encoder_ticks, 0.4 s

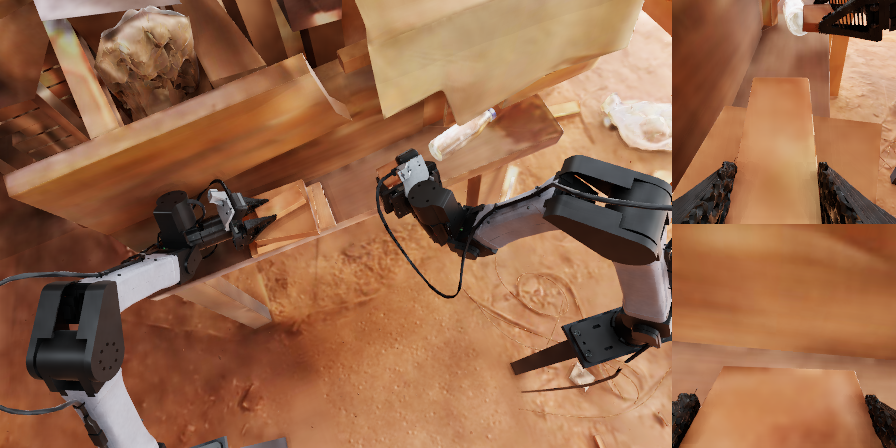R joints 45 121 55 44 33 9, 427 -146 64, 94 15 -30, 18 -98 6, 82. L joints -19 127 69 28 56 27, 434 141 71, 19 -94 -27, -98 -19 -3, 41. Camera -11 10 839, 43 0 -90, -28 -95 -13
2563,3421,2674,2548,2428,2154,82,1832,3492,2838,2370,2680,2356,41

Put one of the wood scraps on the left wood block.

2563,3421,2674,2548,2428,2154,42,1830,3496,2853,2293,2655,2438,16
